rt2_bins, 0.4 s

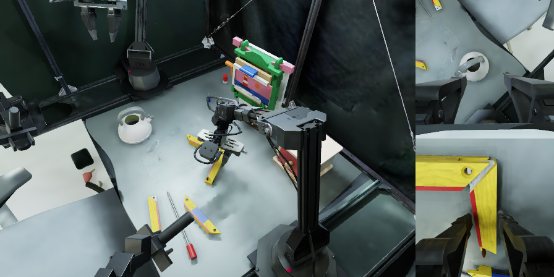R 17 -82 20, -22 -12 -97, 49 -87 0, 29. L -149 301 362, -33 -34 -88, -71 71 -1, 48. Camera -311 -529 794, 35 55 -76, 84 -55 -1

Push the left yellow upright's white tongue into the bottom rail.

0 127 131 128 128 128 128 139 128 128 128 128 128 128 59
